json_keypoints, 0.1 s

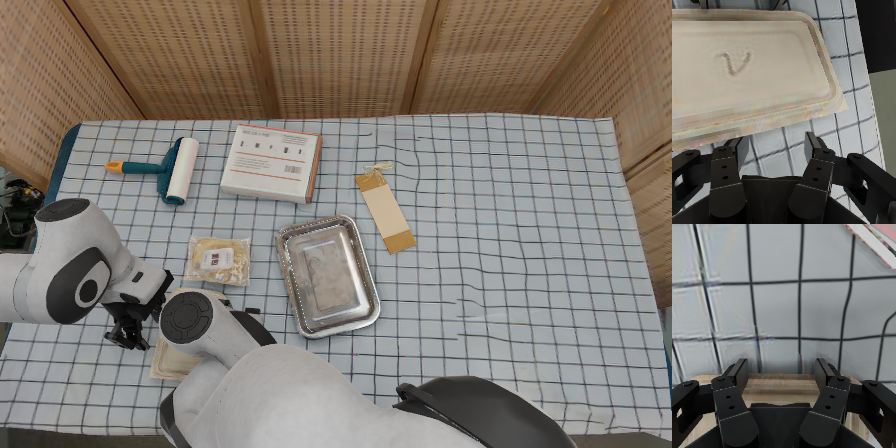R 306 223 16, 1 10 -99, -100 1 0, 60. L 314 364 46, -41 -9 -91, -90 22 38, 50. Camera 231 -4 870, 37 1 -93, 5 -100 1
{"right": {"points": [305.4, 211.3, 135.1, 346.2, 222.9, 15.8, 265.9, 223.8, 15.5]}, "left": {"points": [362.6, 375.1, 155.2, 282.3, 371.7, 59.4, 345.5, 356.5, 32.7]}}

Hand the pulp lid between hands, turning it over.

{"right": {"points": [303.6, 213.7, 132.2, 344.2, 225.8, 13.0, 263.7, 226.2, 12.8]}, "left": {"points": [375.3, 395.1, 143.0, 282.4, 369.9, 63.2, 341.2, 347.5, 32.5]}}
